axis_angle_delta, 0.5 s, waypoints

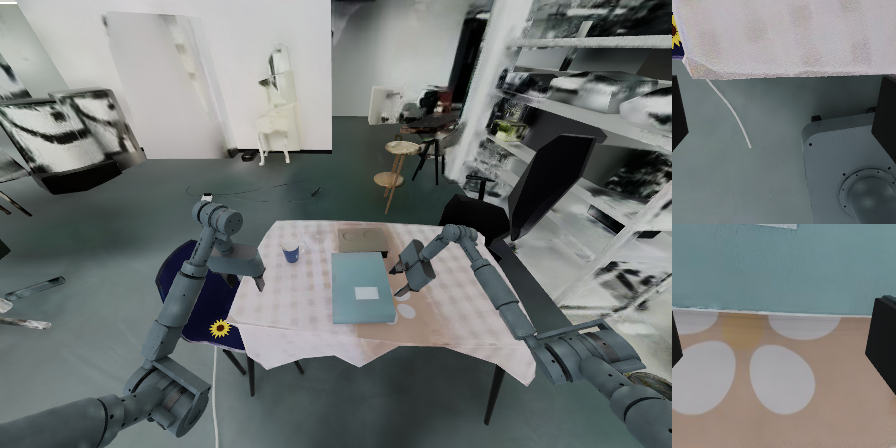R 674 -240 107, 13 35 -93, 99 4 15, 88. L 572 271 240, 14 -2 -99, -16 -99 0, 88. Base. Camera 120 -1 827, 79 -1 -61, -1 -100 0

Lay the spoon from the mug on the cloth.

right rotation: 0.00 1.00 -0.09 0.1
left position: 0.0 0.0 0.0
base: 2.4 -0.4 0.0
